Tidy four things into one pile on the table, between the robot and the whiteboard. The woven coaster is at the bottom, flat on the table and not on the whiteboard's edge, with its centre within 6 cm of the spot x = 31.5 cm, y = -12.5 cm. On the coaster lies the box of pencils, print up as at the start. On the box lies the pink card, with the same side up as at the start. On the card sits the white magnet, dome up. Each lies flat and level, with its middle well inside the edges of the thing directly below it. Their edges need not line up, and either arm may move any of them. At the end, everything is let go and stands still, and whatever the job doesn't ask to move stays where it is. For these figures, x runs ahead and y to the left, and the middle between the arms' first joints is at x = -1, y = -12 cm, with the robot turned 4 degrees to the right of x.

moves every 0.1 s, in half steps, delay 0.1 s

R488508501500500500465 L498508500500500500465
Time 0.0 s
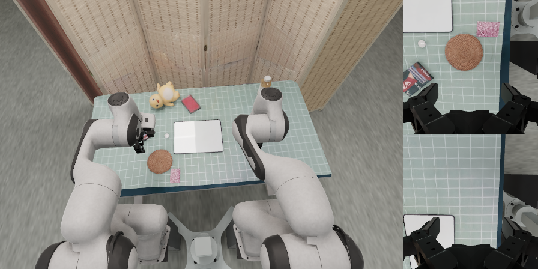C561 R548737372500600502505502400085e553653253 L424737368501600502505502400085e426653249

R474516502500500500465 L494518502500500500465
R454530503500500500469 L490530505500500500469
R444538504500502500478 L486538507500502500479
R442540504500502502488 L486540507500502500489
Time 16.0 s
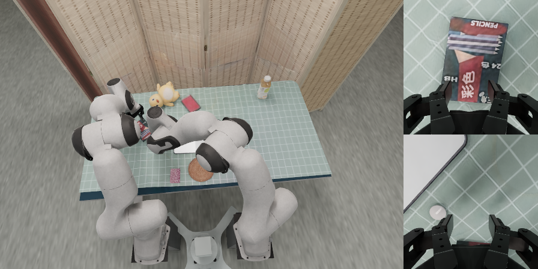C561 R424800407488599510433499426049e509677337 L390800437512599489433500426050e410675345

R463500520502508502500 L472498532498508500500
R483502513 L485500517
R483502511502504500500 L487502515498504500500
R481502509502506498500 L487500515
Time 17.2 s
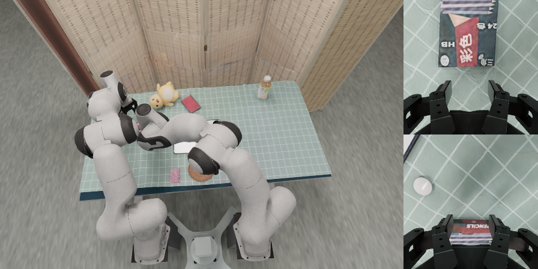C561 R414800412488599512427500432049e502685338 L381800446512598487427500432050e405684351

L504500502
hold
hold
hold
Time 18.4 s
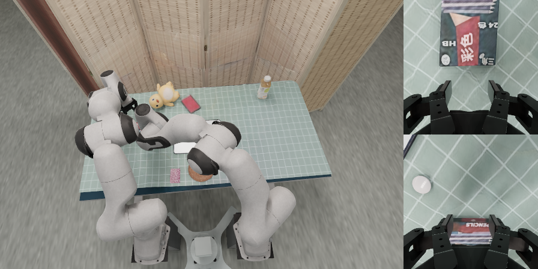C561 R414801412489599512427500432049e501686338 L381800446512598487427500432050e405686352

R500548502 L506548502
R496536504 L504536502
R492516507 L502516498
R492512507 L504510494
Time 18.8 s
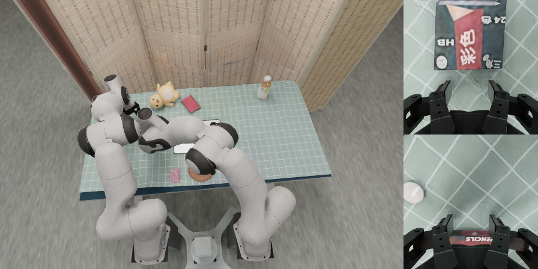C561 R414809412489599512427500432049e500690340 L382808446512598487427499432050e405689353

R489508511 L511508489
R487504515 L515504485
R487498515 L515498485
R489500513 L513496487
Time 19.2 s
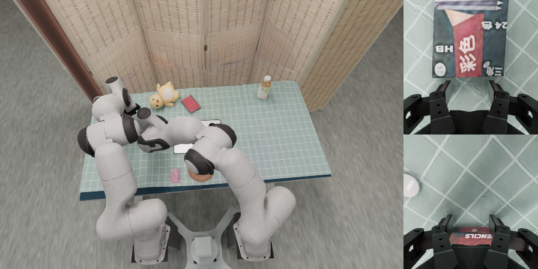C561 R411810415489599513427500432049e498693341 L384810444511598487427500432050e406687353

R491496509e490506495 L509496489
R493492509e491502493 L509494489
R492476507 L509478489
R494460506 L511466489
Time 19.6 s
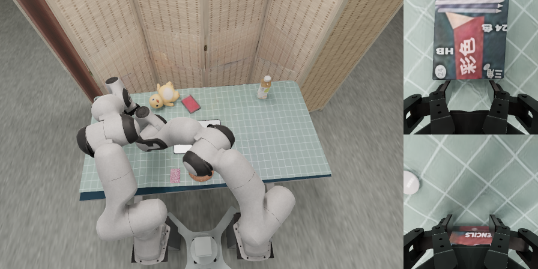C561 R411810415490599512426501432049e498693340 L384808444511599488427500432050e406685352

R496456506 L511462489
R494464506 L511470487
R494484506 L511490487
R494494506 L511500487
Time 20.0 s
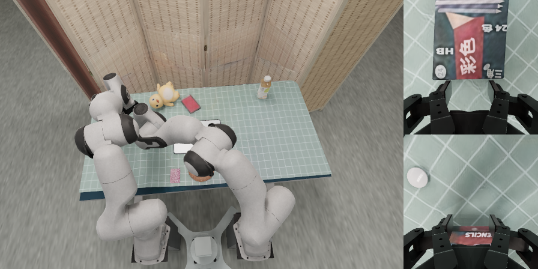C561 R411803415490599512426501432049e498690339 L384801444511599488427500432050e407682350

R494496506 L511502487
R492494507 L509502489
R493494509 L509502489
R493494509 L509502489
R493494509 L509502489
R492494507 L509502489
R493494509 L509502489
R493494509 L509502489
R493494509 L511502489
R493494509 L511502489
R493494509 L509500489
R506494500 L521502481498498498500
R518494493500494504500 L530502472
R541494481502490504500 L549500455498494498500
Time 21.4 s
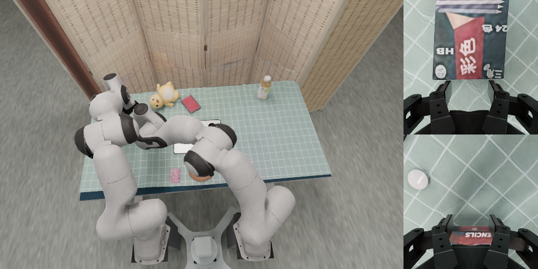C561 R412803414490599512427501432049e499689338 L385802443511599488428500431050e407681349

R551492477502488506500 L559498448498490498500
R556492470502488506500 L562500442498488498500
R554492470502488504500 L560502442498488498500
R552494470502486504500 L560502444500490496500
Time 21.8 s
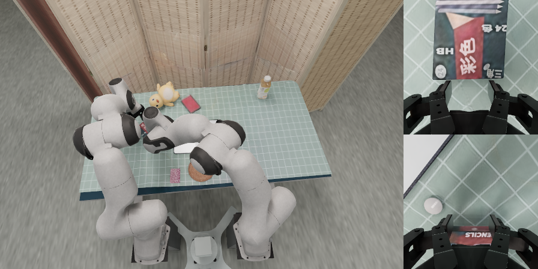C561 R426803407489599510433500426049e506678336 L396802433512599489434499425050e412673344

R552494470502486504500 L560500444500490498500
R554494470502488504500 L562500442500488498500
R554492470502488504500 L562500444500488498500
R552492470502488504500 L562500444498490498500
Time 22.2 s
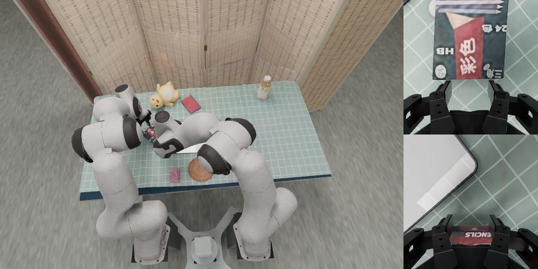C561 R437803401488599509439500421049e512671334 L405802425513599490440500420050e415667339

R550492471502486504500 L560500444498490498500
R550494471502488504500 L562500444500490498500
R550494469502488504500 L562500442500488498500
R550494469502486504500 L562500442500488498500
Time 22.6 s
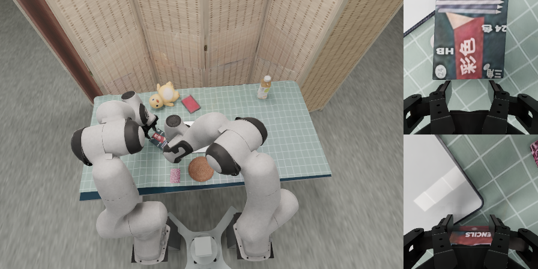C561 R449803394487599508446500416049e519665331 L416802415514599491447500415050e419662333

R550492471500488504500 L563498446498490498500
R548492471500488504500 L563500446500490498500
R546492469502488504500 L561500446500490498500
R546494469502488504500 L562500444500490498500
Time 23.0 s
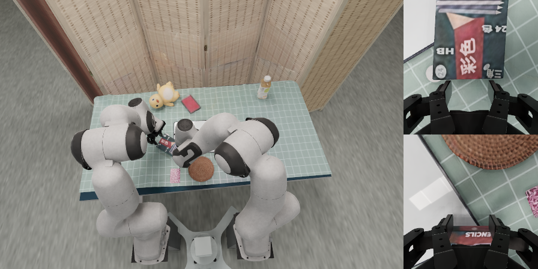C561 R462803387487599507454500411049e526660328 L426802405515599492455500411050e423658327

R546494469502488504500 L563500446498492500500
R546492469502492504500 L565498450500494500500
R546492465502494504500 L565498450500496498500
R546492463502494504500 L565500448500496498500
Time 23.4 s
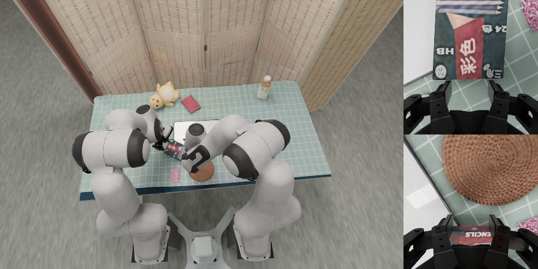C561 R475803379486599506460499408049e533656323 L439802395515599493461500408050e427654321

R544492465502496504500 L565500450
R546494465 L567500451500498500500
R546494463504496504500 L565498448
R544494465504494504500 L563498448500498498500
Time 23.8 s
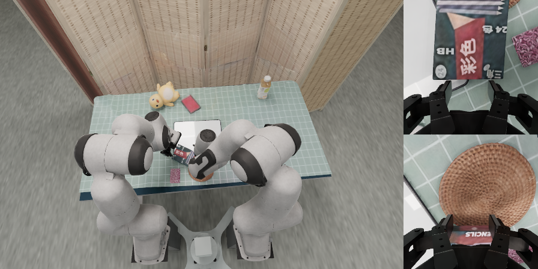C561 R487803370485599505462499408049e537652317 L450802386515599494463500407050e430652317

R544492467502494502500 L565498450500496498500
R544492467 L565500452
R546492465502496502500 L565500452500498500500
R540500467504494502500 L561504452
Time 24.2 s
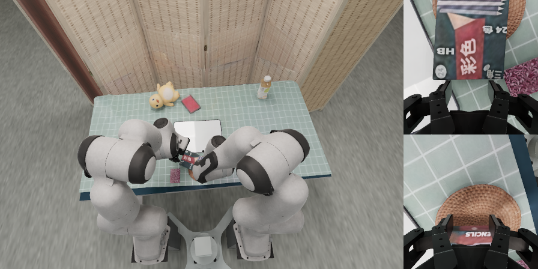C561 R499803363485599505464499407049e539649311 L462802377516599494465500406050e433651313

R532504474504496502500 L553508458500498500500
R519506485 L540510469
R506512494 L527518480
R498520500 L517524487
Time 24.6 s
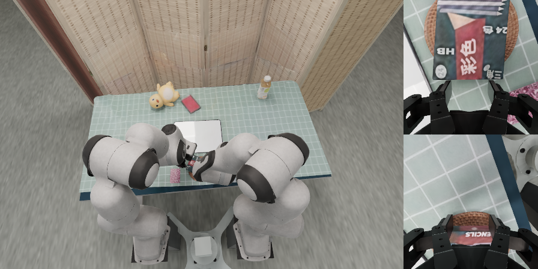C561 R505805358485599505465500406049e539649309 L468804372516599495466500406050e436651312

R494520502 L515524489
R494512506e500510532 L516516493
R490506507e491508517 L512510495
R492502503 L504506496
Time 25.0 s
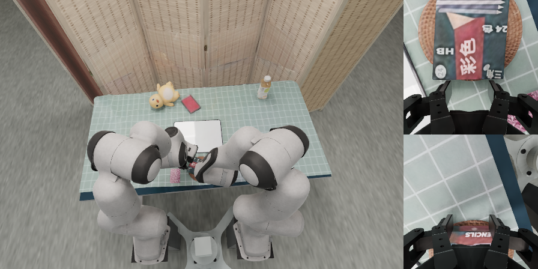C561 R506808357485599505465500406049e542651316 L469808371516599495466500406050e437652316

R500500500 L498502498
R506498500 L496498500
R512498497 L490498501
R512500495 L488498503
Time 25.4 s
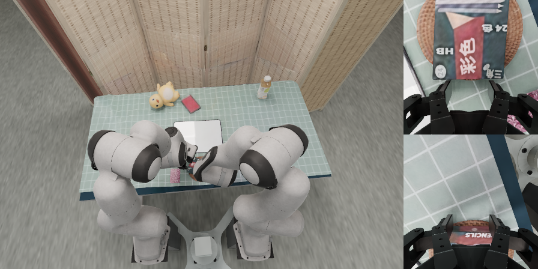C561 R506808357484598506465500406049e542651317 L468808371516599494466500406050e436653317

R510500495 L492498501
R504500498
hold
R506500500
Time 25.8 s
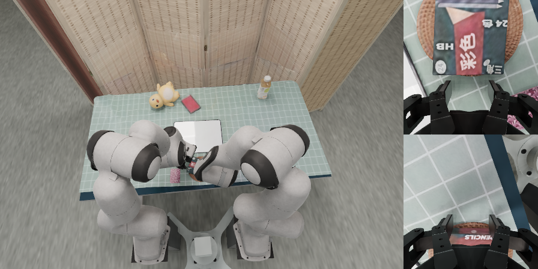C561 R507808357484598506465500406049e542651317 L467808372516599494466500406050e436653317

R506500500
hold
hold
hold
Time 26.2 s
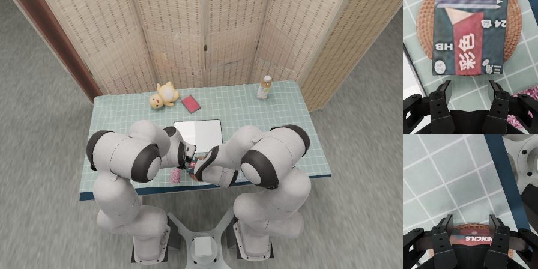C561 R508808357484598506465500406049e542650315 L467808371516599494466500406050e436652316

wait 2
R500484500 L500486500
R500468500 L500470500
R488450499498486500500 L493452511
R474446496498474498500 L483448519500498502500
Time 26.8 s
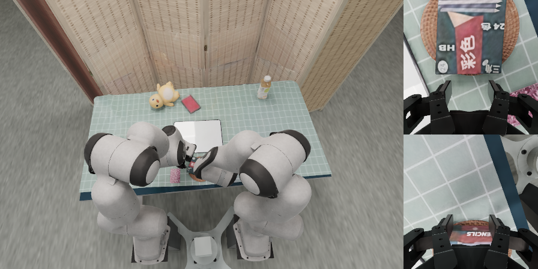C561 R508803357484599505469500405049e538649304 L467802372516598495466501406050e435651312

R460462499498468498523 L470468538500498504500
R462484497500466496523 L465486546500500506500
R464502498498464498519 L464502555500500506500
R464500504498464498510 L464504557500500506500
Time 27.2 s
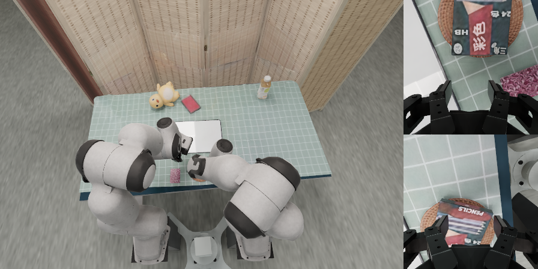C561 R499798356485599501495500400071e529648288 L460798381513599496466501406050e433650310

R460500501500464496500 L464504555500500506500
R460502497500464496500 L463502553501500508500
R462502499500464496500 L464502555501500508500
R462502503500464496500 L464502555500500506500
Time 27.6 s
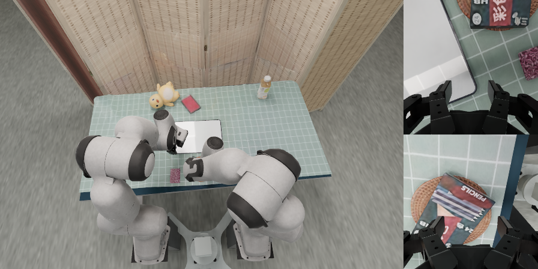C561 R491798356488599497523500403072e532648296 L453797392509600497466500406050e431652316

R462502503500464496500 L464504555500500506500
R462502501502464498500 L462504555500500506500
R462502501502464498500 L466504554500500506500
R460504499502462496500 L464504555502500506500
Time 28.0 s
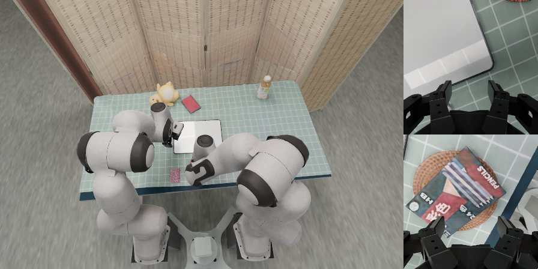C561 R484798356490599495545500411072e539648306 L446798402506600498466500406050e430654321

R460502501502464494500 L462504555502500506500
R464500502502464494500 L462504555500500506500
R464504500502464496500 L464504555500500506500
R464504500502464498500 L464504557501500508500
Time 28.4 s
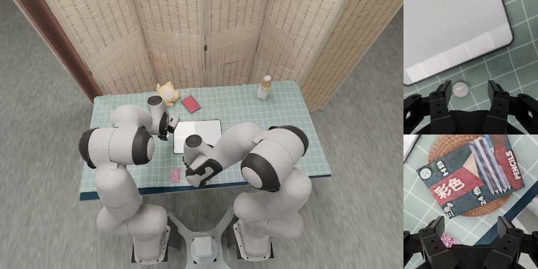C561 R474799355494600495571500430072e542651317 L438798414502600500466500406050e428657327

R464504502502464496500 L478504532
R466502504504464496500 L493502511
R464502502504464496500 L502502496
R464504500504464498500
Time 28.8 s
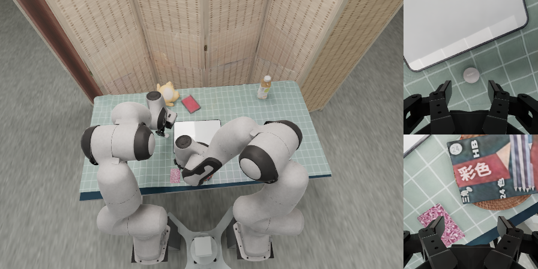C561 R466799355497600496588501452072e540654323 L435798418500600500466500406050e428659330

R464504502504464498500
R464504504504464498500
R480504503502480496500
R482504503502482498500
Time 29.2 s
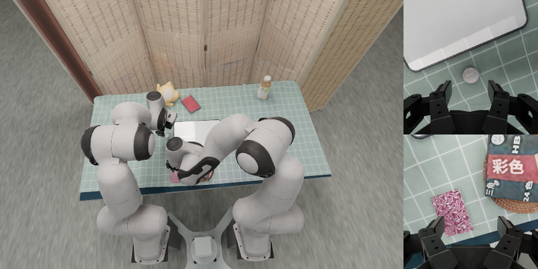C561 R460799354498600497596501472072e539656327 L435798418500600500466500406050e428659330

R482504505502478498500
R478504501502478498500
R488502503502488498500
R492502505502490498500
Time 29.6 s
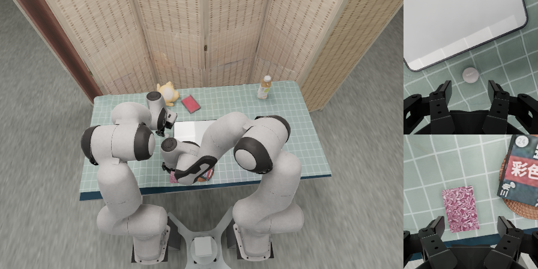C561 R455800354499600498599500487072e537658330 L435798418500600500466500406050e428659330

R492502503502488498500
R486502503502488498500
R488504503502488500500
R490504505502486498500
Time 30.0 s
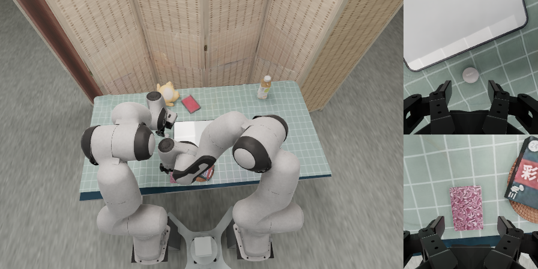C561 R452799354499600499600500496072e536659331 L435798418500600500466500406050e428659330

R492504505502490498500
R496502504
hold
R504502502
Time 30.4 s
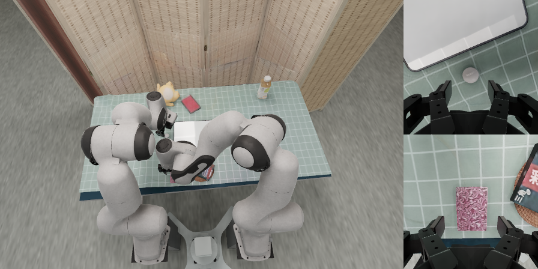C561 R451800354500600499600500501072e535660332 L435798418500600500466500406050e428659330

R504502504
R502502504
hold
hold
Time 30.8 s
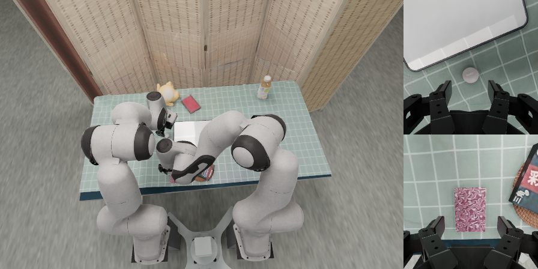C561 R451800355500600499600500500072e535660332 L435798418500600500466500406050e428659330

hold
hold
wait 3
R500526500 L502524500
R500554500 L502546498
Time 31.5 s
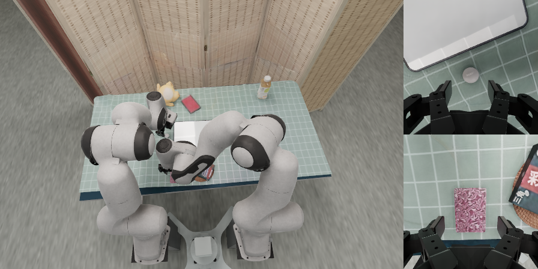C561 R452801355501600500600499500072e534662334 L435799418500600500466500406050e428660332

R496562498 L502556498
R496548502 L500544500
R496522506 L500520502
R498514500 L500512502
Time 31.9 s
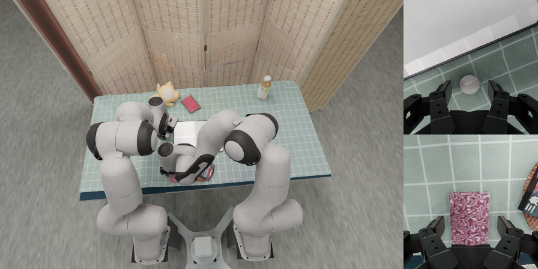C561 R452811355501600499600499500072e531666339 L435808418500600500466500406050e428664336

R498508498500500502463 L500504502500500500462
R498502502500500502463 L500502500500500500462
R500500502500500500466 L500498500500500500466
R502504500498500500476 L500500498500500500476
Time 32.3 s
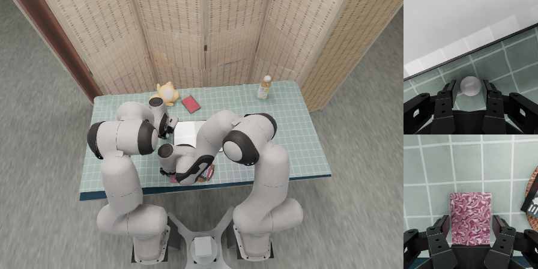C561 R451811355500600501600500500050e530667339 L435809418500600500466500406028e428665337

R502504498498500500484 L500500498500500500485
R500502498498500500484 L500500498500500500485
R500502498498500500484 L500500498500500500485
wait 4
R500486498 L500484500
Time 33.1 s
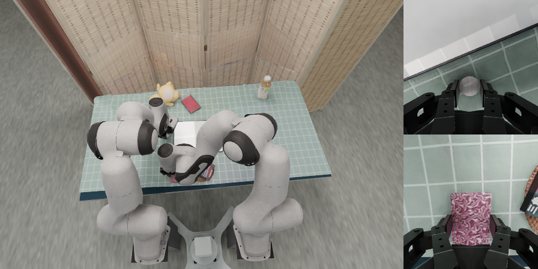C561 R451811355500600500600500500050e531666338 L435809418500600500466500406028e428664336

R500470498 L500468500
R502448500 L500444500
R504434500 L500436500
R504458496 L502462500
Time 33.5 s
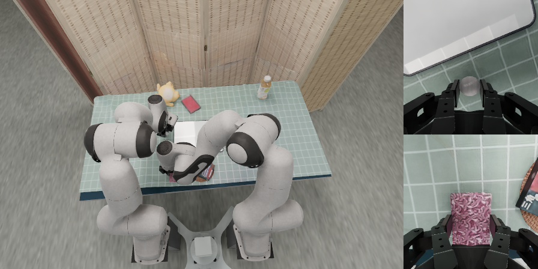C561 R451803355500600500600500500050e533663335 L435800418499600500466500406028e428661333

R504486498 L502490500
R504506498 L502508500
hold
R498496502 L500496502
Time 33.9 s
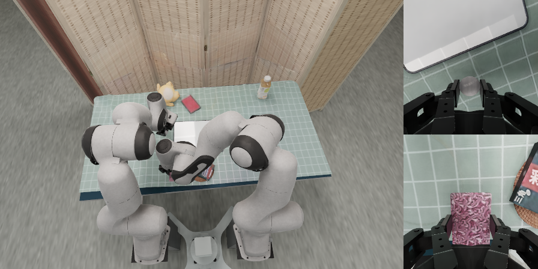C561 R451801355500600499600500500050e534661333 L435799418499600500466500406028e428660330

hold
hold
hold
hold
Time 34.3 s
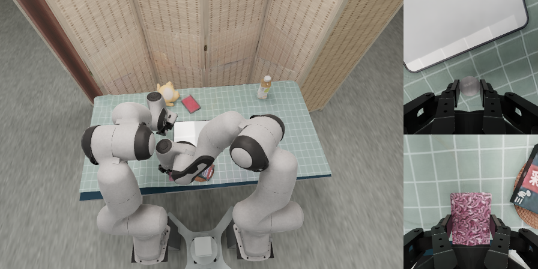C561 R451801355500600500600500501050e535660332 L435799418500600500466500406028e428660330

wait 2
R516500505500508500490
R531498508500516500490
R551496513500524502490
R559496512500530502490
R563496514500534500490
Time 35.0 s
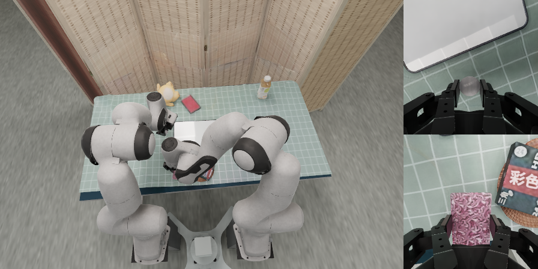C561 R461800357500600500599500483050e537657328 L435799418500600500466500406028e428660330

R561494514500534500490
R559494514500532500490
R561494514500532502490
R561496512500532502490
